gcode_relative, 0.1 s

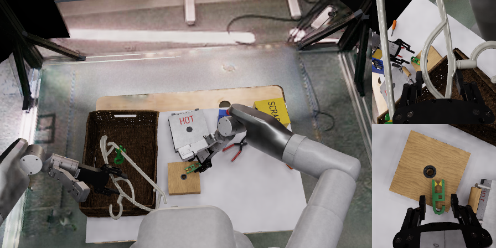R 371 -41 83, -19 48 -86, 92 38 1, 38. L 280 201 236, -21 -83 -51, -70 49 -51, 48. Camera 14 -5 1238, 41 -1 -91, -7 -100 -2

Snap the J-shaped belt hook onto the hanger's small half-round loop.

T1 G91 G1 X0.1 Y-0.2 Z1.4 A3.6 B1.3 C0.1 S37.9
T2 G91 G1 X0.0 Y0.0 Z0.0 A0.0 B0.0 C0.0 S8.9
